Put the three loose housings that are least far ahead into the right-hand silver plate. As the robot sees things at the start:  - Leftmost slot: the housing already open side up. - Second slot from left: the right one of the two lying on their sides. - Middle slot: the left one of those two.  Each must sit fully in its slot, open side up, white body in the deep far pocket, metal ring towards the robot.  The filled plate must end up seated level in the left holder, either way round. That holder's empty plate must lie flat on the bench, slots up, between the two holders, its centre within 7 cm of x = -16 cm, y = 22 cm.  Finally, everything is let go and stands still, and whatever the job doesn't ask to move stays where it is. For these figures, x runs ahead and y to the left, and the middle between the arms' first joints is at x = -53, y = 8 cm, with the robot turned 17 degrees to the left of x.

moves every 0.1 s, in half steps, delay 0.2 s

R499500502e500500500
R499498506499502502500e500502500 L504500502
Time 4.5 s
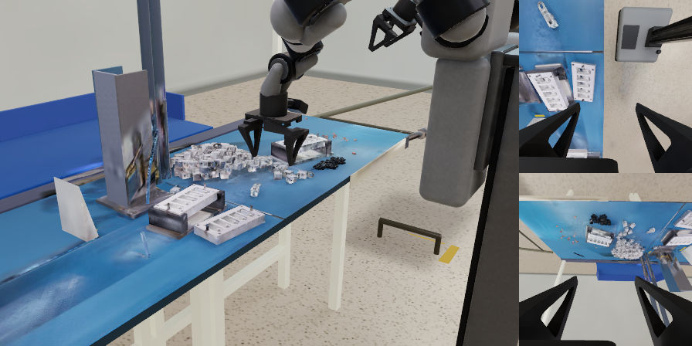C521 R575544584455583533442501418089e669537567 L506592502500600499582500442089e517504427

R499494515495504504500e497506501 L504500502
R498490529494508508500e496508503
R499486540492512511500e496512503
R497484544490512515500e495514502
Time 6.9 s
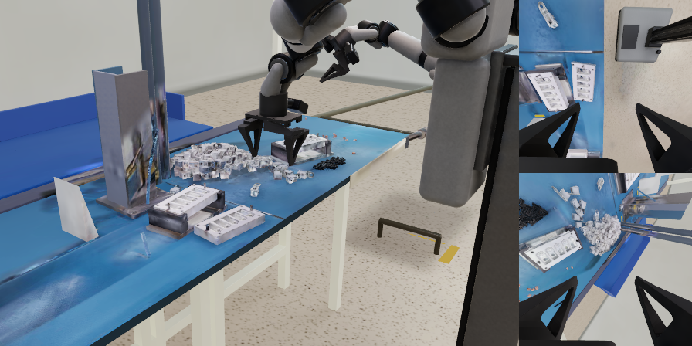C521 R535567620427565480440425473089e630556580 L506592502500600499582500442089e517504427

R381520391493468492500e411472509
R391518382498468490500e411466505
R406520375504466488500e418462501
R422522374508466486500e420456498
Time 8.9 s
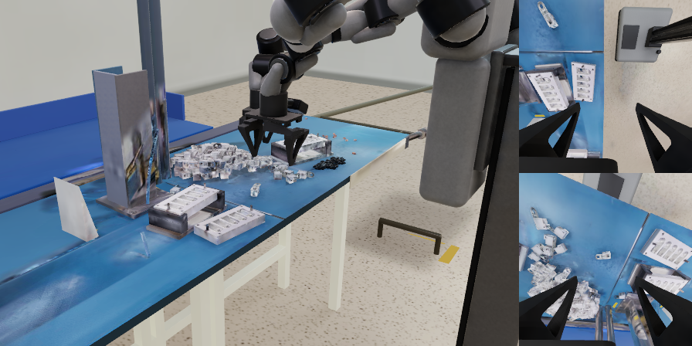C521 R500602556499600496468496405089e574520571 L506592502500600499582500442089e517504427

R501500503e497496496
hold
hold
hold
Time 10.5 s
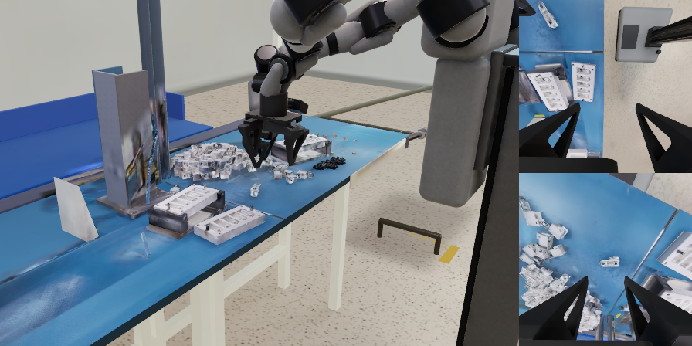C521 R500615557499600501470501404056e571526567 L506592502500600499582500442089e517504427

R497514496
R500512496
R500512496
R499512497
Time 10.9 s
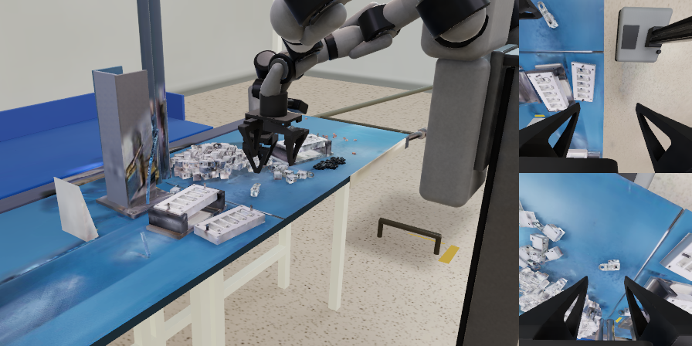C521 R500618557499600501470501404056e571528566 L506592502500600499582500442089e517504427

R499512497
R500508496
R500504496
hold
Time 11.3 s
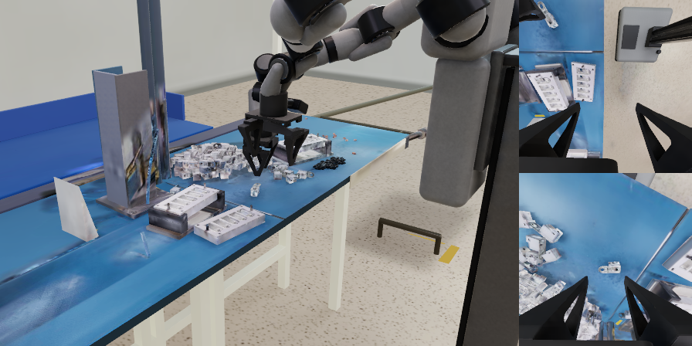C521 R501620557500600501470501404056e570529565 L506592502500600499582500442089e517504427

hold
R496508495498498499500
R493516496
R493526492
R495532488496496498500
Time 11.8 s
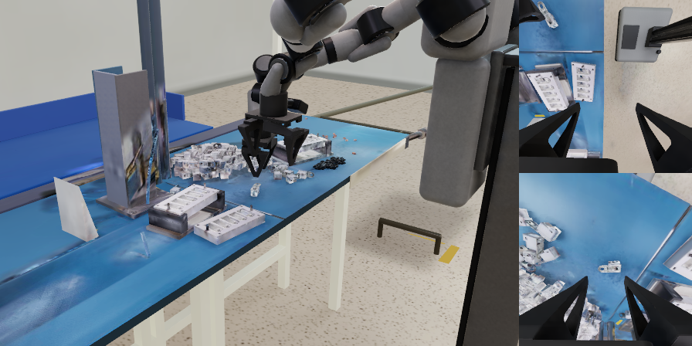C521 R499621557499600501470501405056e569530564 L506592502500600499582500442089e517504427

R496530486496494498500
R500516487
R500512487
R502514492
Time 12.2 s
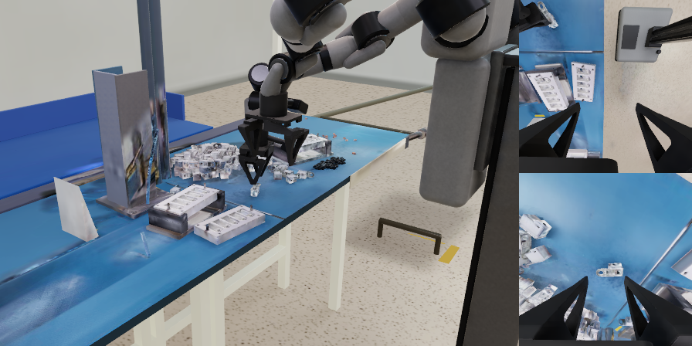C521 R498626557499600501472500404056e566532559 L506592502500600499582500442089e517504427

R504516493
R504516493
R503514495
R505510491
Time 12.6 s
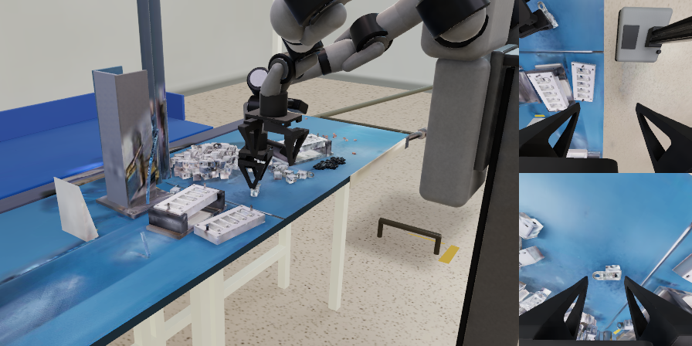C521 R497628557499600500473500404056e564533557 L506592502500600499582500442089e517504427

R505510491
R505510496
R506508494499498497492
R506506494499498497492
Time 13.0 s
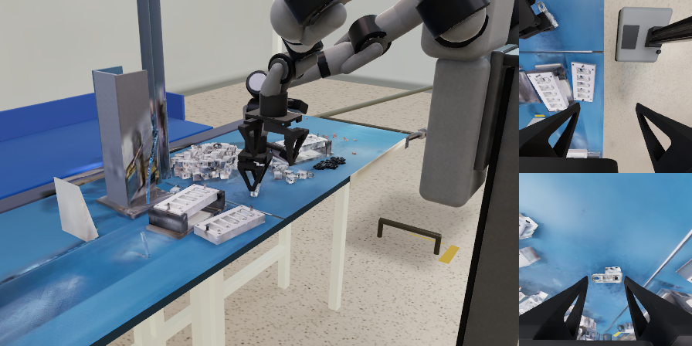C521 R497630557499600500473500404056e563534555 L506592502500600499582500442089e517504427

R505502496499500497484
R506502497499500497484
R506502497499500497484
R505502498499500497492
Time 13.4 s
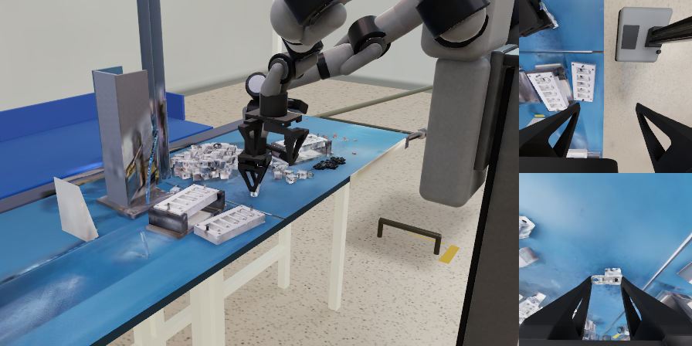C521 R497631556499600501473500404044e563535554 L506592502500600499582500442089e517504427

R505502498499500497492
R503502499500500500492
hold
hold
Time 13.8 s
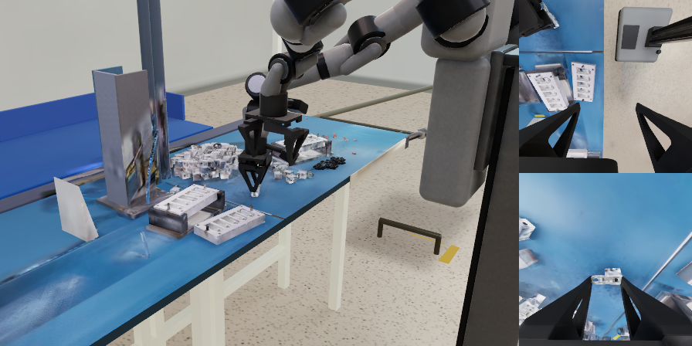C521 R497631555500600500473500404044e563535554 L506592502500600499582500442089e517504427

R500500504
hold
hold
R500500504
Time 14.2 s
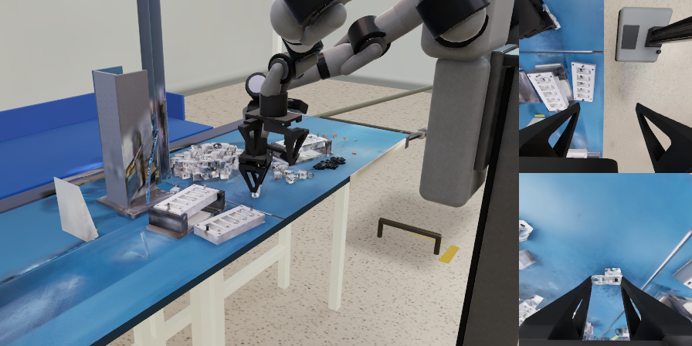C521 R497631555500600499473499404044e563535554 L506592502500600499582500442089e517504427

hold
hold
R500494504
R502486505501502498490
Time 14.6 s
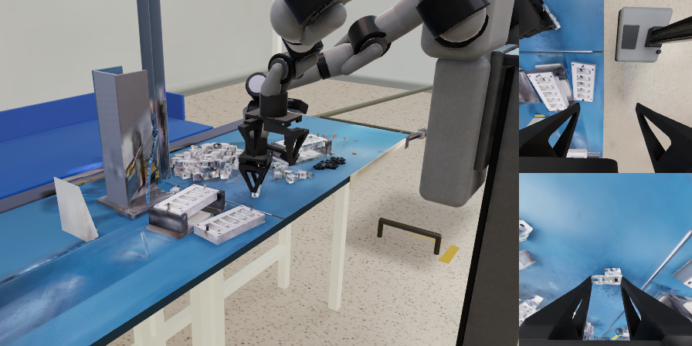C521 R497631555500600499473499404044e563534555 L506592502500600499582500442089e517504427

R510476519501518498490
R514466533503534499490
R522464564505556498490
R533468586508570498490
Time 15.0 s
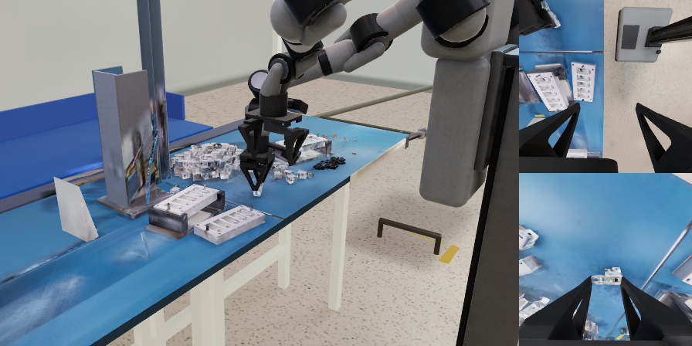C521 R499628556501600499462500408044e568532560 L506592502500600499582500442089e517504427

R543472589507574495490
R543474584506574494490
R539472580505576496490
R537472574503576495490
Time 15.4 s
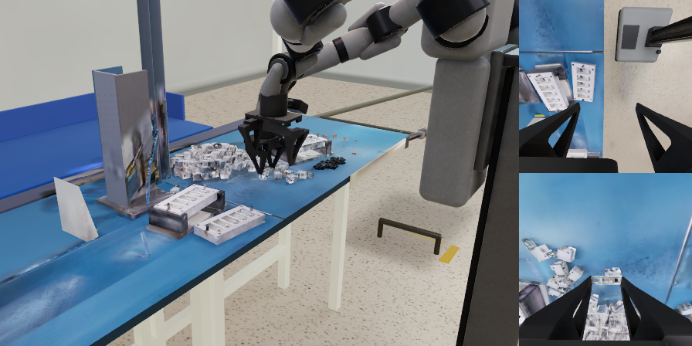C521 R506622572504600503420505440044e579528573 L506592502500600499582500442089e517504427

R539472575501574494490
R537472574501574494490
R536470573501574494490
R533470570501574494490
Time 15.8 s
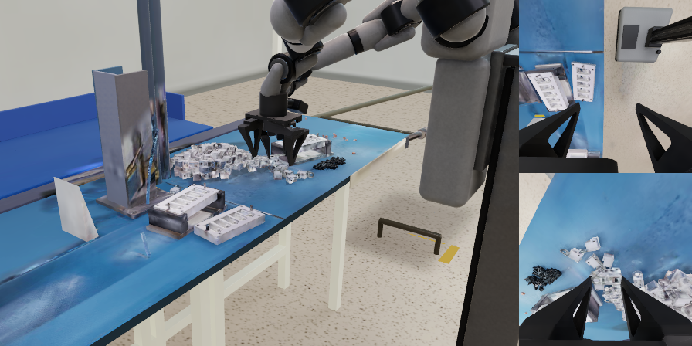C521 R515618588511599500401511492044e589524580 L506592502500600499582500442089e517504427

R528468570500574496490
R528468570497574496490
R529470568496574498490
R530474571497574496490
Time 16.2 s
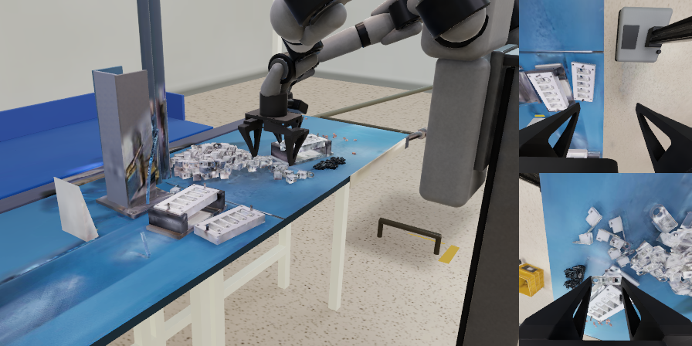C521 R522613600514599495409515539044e593521583 L506592502500600499582500442089e517504427

R524486556497556496490
R513496539496540500490
R500504513496520503490
R492508498497508501490
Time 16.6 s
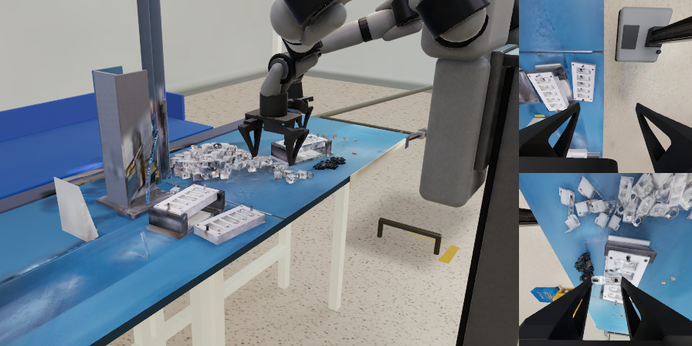C521 R529609615513598488437518575044e594520584 L506592502500600499582500442089e517504427

R489514492
R487510495
R490504497
R492502498
